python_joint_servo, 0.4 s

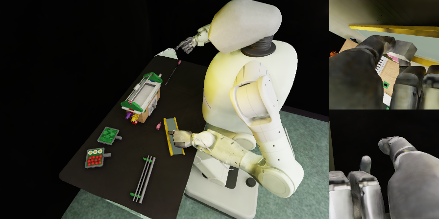R joints 70 -81 -7 71 7 38 -1, 443 -420 216, 36 92 14, -51 7 86, 24, tips -31 -80 198, -27 -108 198, -15 -76 100, 4 -80 92, 22 -87 79. L joints -36 -30 76 120 -140 -16 -25, 276 160 16, 42 -49 -76, 82 57 8, 12, tips -30 93 190, -30 113 190, -12 79 98, 5 80 91, 24 86 80. Camera 148 690 863, 22 -61 -76, -94 -34 0
right.servo_j([1.224, -1.408, -0.121, 1.247, 0.116, 0.656, -0.023])
right.gripper.move(0.024)
right.move_thumb(-0.031, -0.080, 0.198)
right.move_index(-0.027, -0.108, 0.198)
right.move_middle(-0.015, -0.076, 0.100)
right.move_ring(0.004, -0.080, 0.092)
right.move_little(0.022, -0.087, 0.079)
left.servo_j([-0.622, -0.519, 1.325, 2.090, -2.435, -0.284, -0.436])
left.gripper.move(0.012)
left.move_thumb(-0.030, 0.093, 0.190)
left.move_index(-0.030, 0.113, 0.190)
left.move_middle(-0.012, 0.079, 0.098)
left.move_ring(0.005, 0.080, 0.091)
left.move_little(0.024, 0.086, 0.080)

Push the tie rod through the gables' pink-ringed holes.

right.gripper.move(0.026)
right.move_thumb(-0.031, -0.081, 0.198)
left.servo_j([-0.643, -0.533, 1.341, 2.164, -2.434, -0.243, -0.471])
left.gripper.move(0.000)
